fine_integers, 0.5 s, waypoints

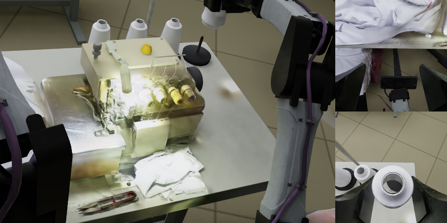R 622 -380 211, 93 2 -36, 2 -100 0, 55. L 273 254 317, 48 0 -88, 0 -100 1, 87. Camera -223 226 714, 63 -42 -66, -37 -90 22
62186,-38034,21078,-25790,-193,-17732,5460,27344,25406,31709,30416,75,7689,8700

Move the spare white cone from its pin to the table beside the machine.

57666,-37792,19299,-25428,-2297,-16523,1436,27337,25401,31713,30414,71,7688,8700
